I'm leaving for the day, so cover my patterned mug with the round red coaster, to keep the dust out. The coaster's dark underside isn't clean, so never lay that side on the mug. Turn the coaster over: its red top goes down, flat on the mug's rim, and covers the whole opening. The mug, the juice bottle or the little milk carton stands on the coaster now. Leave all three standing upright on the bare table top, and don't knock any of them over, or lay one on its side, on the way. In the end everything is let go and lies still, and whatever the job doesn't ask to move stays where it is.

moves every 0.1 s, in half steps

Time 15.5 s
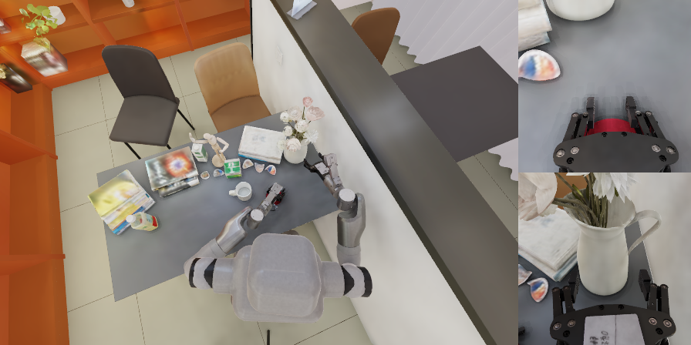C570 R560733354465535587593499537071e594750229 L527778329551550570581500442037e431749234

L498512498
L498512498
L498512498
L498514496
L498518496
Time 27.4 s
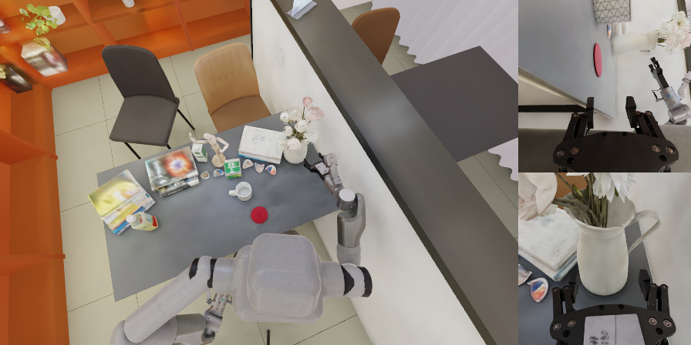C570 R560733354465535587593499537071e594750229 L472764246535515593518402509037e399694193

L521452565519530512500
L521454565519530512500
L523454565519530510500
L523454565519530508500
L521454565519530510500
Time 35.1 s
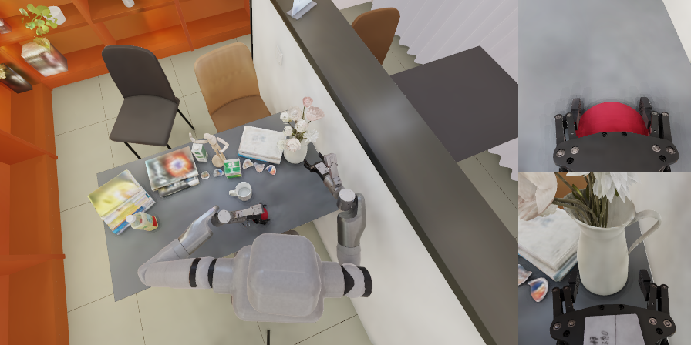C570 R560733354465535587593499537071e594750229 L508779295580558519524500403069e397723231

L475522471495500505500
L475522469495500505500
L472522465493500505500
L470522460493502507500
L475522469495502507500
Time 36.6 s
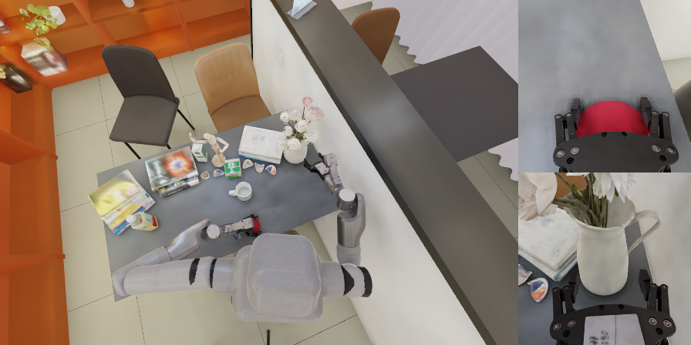C570 R560733354465535587593499537071e594750229 L497779280580557520524500403070e387702228

L470522462493502507500
L472522466493502505500
L474522467493502505500
L475522469495500507500
L475522471495500507500
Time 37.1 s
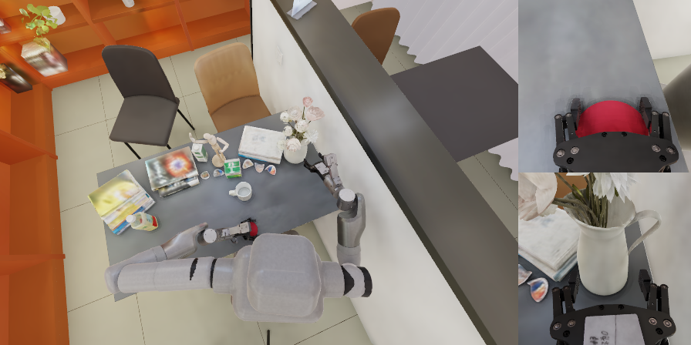C570 R560733354465535587593499537071e594750229 L494779276580557520524500403070e385694231

L477522471493502507500
L477522473493502507500
L477522473493500505500
L479522475495500505500
L480522478493500507500
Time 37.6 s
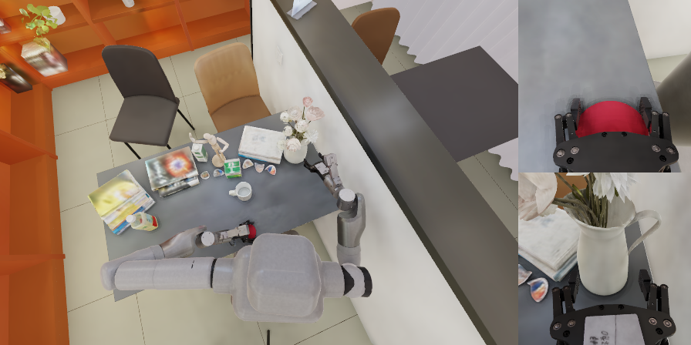C570 R560733354465535587593499537071e594750229 L493779273580557520524500403070e385690233

L480522478493502507500
L481522476493502507500
L481522476495500505500
L481522476495500505500
L479522475493502507500
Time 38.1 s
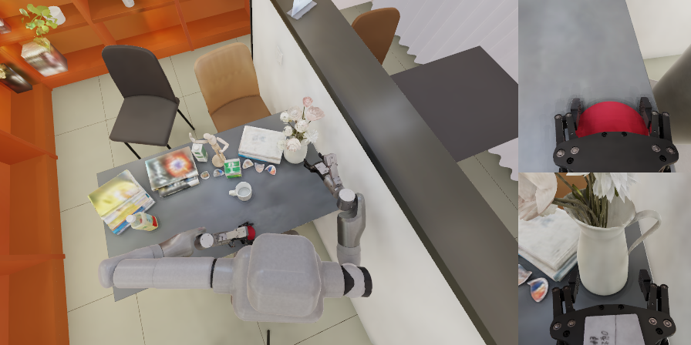C570 R560733354465535587593499537071e594750229 L492779272580557520524500403070e384687235

L478522477493502507500
L478522477493502507500
L480522478493500505500
L478522477495500505500
L479524475495500507500
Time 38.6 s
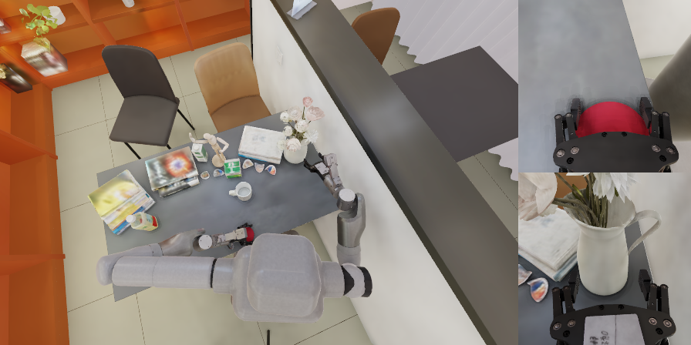C570 R560733354465535587593499537071e594750229 L490779270580557520524500403070e384685237

L480522478493502507500
L482522480493502507500
L482522482493502507500
L484522484493500507500
L484522484495500507500
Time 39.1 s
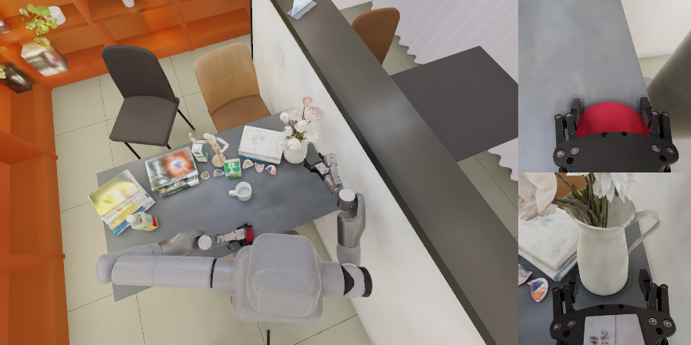C570 R560733354465535587593499537071e594750229 L490779269580557519524500403070e384684238

L484522484495500507500
L484522484493502507500
L484522484493502507500
L484522484495502507500
L484522484495500507500
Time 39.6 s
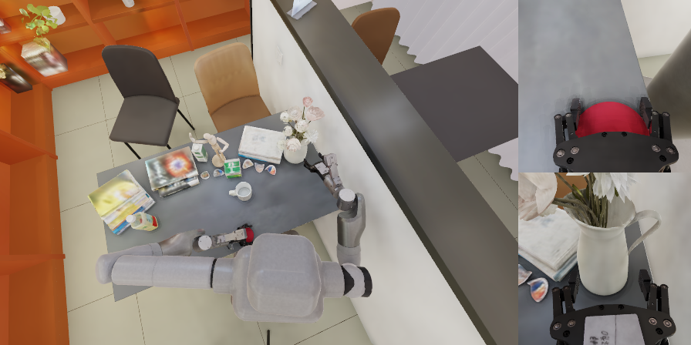C570 R560733354465535587593499537071e594750229 L490779269580557519524500403070e384684238

L484522484493500507500
L484522484493500507500
L484522484495502507500
L484522484495502507500
L477522473493502505500
L472522463493502505500
L469524458495500507500
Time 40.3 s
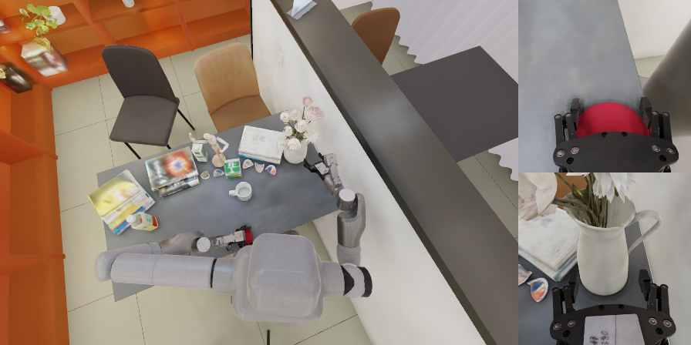C570 R560733354465535587593499537071e594750229 L489779267580557520524500403070e384682240

L474524465493500507500
L474522461493502507500
L471522458493502507500
L469524452493502509500
L474522461493502509500
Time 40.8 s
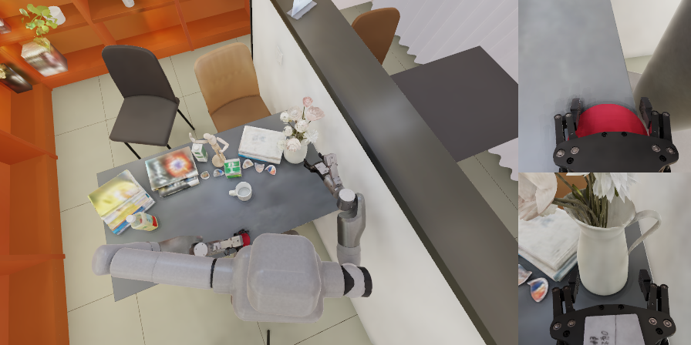C570 R560733354465535587593499537071e594750229 L486779262580557521524501403070e385678244

L473522459491502507500
L471522454493502507500
L467524452493502507500
L472522461493502507500
L500500500500500500500
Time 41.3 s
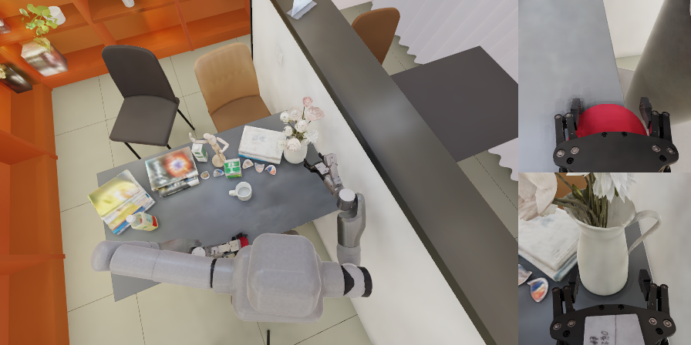C570 R560733354465535587593499537071e594750229 L484779258580557520524500403070e385676246

L500500500
L498502502
L496502498
L496502498
L498502498
L495506495498500502500
L491510495496498502500
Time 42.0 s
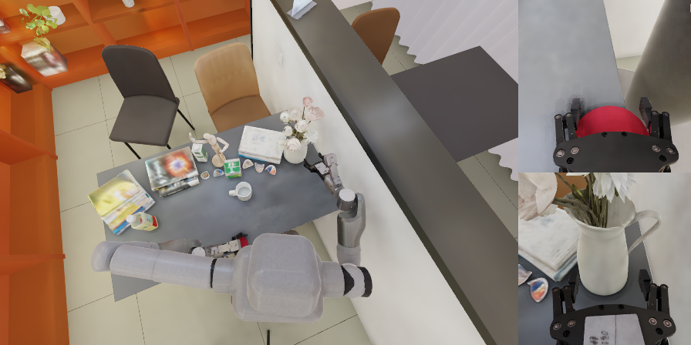C570 R560733354465535587593499537071e594750229 L484779259580556521525500403070e385676246

L486508484
L481508474
L481510474
L488492482498500496500
L491476489499500490500
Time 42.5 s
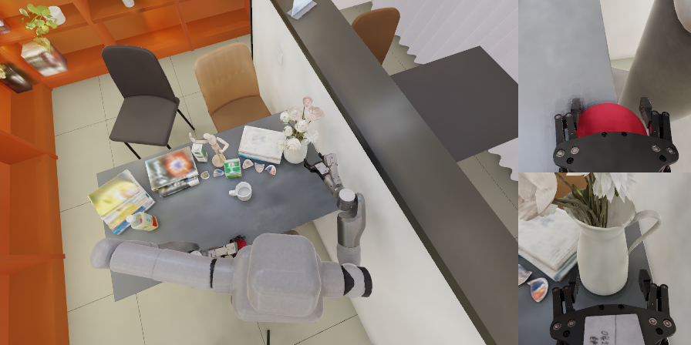C570 R560733354465535587593499537071e594750229 L482777255581554522526499404070e386675248

L493472493504488486475
L491476493505476489475
L490480485501468488483
L492480485502468486500
L492480485504468486500
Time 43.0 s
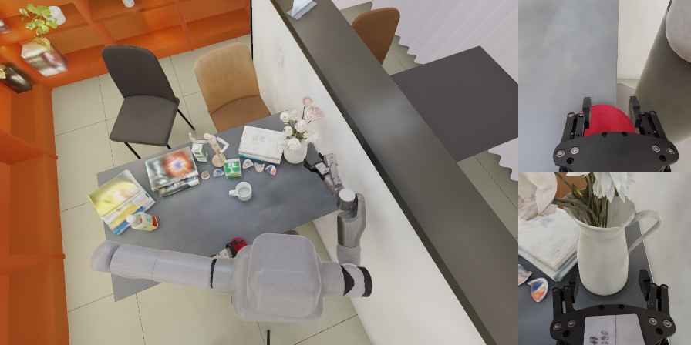C570 R560733354465535587593499537071e594750229 L479771254580543543547500412045e385678245

L491480487505468489500
L491480487505468489500
L491480487505468489500
L491482487505466489500
L491482487507466489500
